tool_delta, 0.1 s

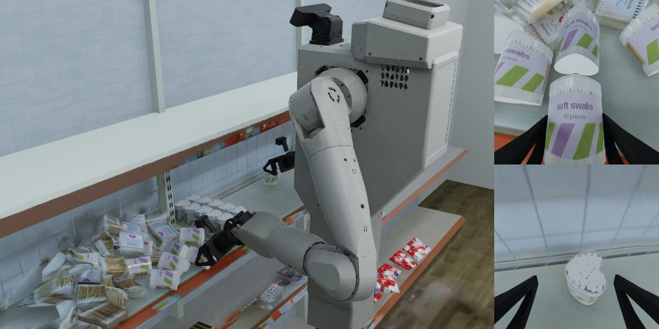R 106 825 2242, -65 42 64, 70 0 71, 88. L -136 890 1590, -63 70 32, 45 0 89, 59. Camera 913, 0 34 94, 100 0 0

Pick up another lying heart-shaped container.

R509458451515493502501 L502499499500500500491
